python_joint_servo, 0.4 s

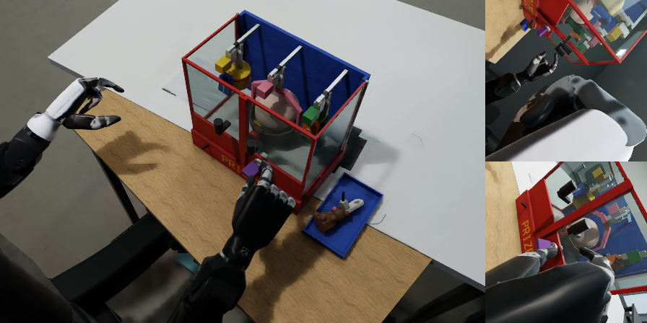R joints -11 -1 10 -17 -55 4 -1, 465 -93 170, 65 71 -28, 57 -20 80, 32, tips -22 105 164, -24 157 181, -27 98 112, -47 103 114, -63 103 107. L joints 3 27 -4 -32 21 5 12, 376 196 206, 40 -91 4, 64 32 70, 46, tips 48 103 159, 50 171 163, 42 111 102, 62 113 95, 78 117 89. Camera 156 -340 821, 40 37 -84, 68 -74 0
right.servo_j([-0.186, -0.022, 0.180, -0.292, -0.953, 0.064, -0.024])
right.gripper.move(0.032)
right.move_thumb(-0.022, 0.105, 0.164)
right.move_index(-0.024, 0.157, 0.181)
right.move_middle(-0.027, 0.098, 0.112)
right.move_ring(-0.047, 0.103, 0.114)
right.move_little(-0.063, 0.103, 0.107)
left.servo_j([0.044, 0.475, -0.073, -0.564, 0.359, 0.086, 0.208])
left.gripper.move(0.046)
left.move_thumb(0.048, 0.103, 0.159)
left.move_index(0.050, 0.171, 0.163)
left.move_middle(0.042, 0.111, 0.102)
left.move_ring(0.062, 0.113, 0.095)
left.move_little(0.078, 0.117, 0.089)

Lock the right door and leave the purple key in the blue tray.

right.servo_j([-0.156, -0.021, 0.266, -0.236, -1.274, 0.061, -0.137])
right.gripper.move(0.038)
right.move_index(-0.024, 0.156, 0.181)
left.gripper.move(0.053)
